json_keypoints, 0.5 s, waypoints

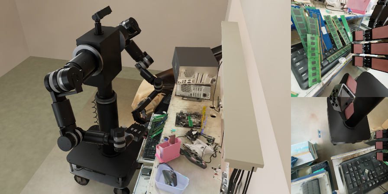R 296 -240 22, -77 51 -38, 63 52 -58, 100, tips -32 88 164, 24 193 213, 20 219 189, 21 238 158. L 301 72 -49, -37 -21 -91, -38 92 -7, 39, tips -21 -99 157, -31 -138 154, -38 -157 129, -37 -176 103. Camera 864 -1477 1323, -28 78 -56, 94 34 0
{"right": {"points": [388.7, -301.8, 67.4, 258.6, -271.2, 56.4, 334.4, -208.9, -12.8], "thumb": [-32.2, 87.8, 164.5], "index": [23.8, 193.0, 213.3], "middle": [20.4, 219.3, 189.3], "ring": [20.5, 237.8, 158.2]}, "left": {"points": [344.9, 97.4, 59.9, 289.8, 99.0, -50.7, 311.9, 44.7, -46.8], "thumb": [-21.0, -98.7, 157.2], "index": [-31.4, -137.6, 154.3], "middle": [-38.0, -157.0, 129.4], "ring": [-37.1, -175.8, 102.9]}}

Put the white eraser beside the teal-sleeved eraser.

{"right": {"points": [388.8, -301.7, 67.3, 258.7, -271.1, 56.3, 334.2, -209.0, -12.6], "thumb": [-31.5, 88.4, 163.9], "middle": [20.9, 219.5, 189.5], "ring": [21.1, 238.1, 158.4]}, "left": {"points": [371.9, 71.5, 30.6, 319.0, 72.6, -80.9, 339.8, 18.6, -76.2], "index": [-31.7, -137.0, 153.8], "middle": [-38.2, -156.4, 129.0], "ring": [-37.3, -175.2, 102.5]}}
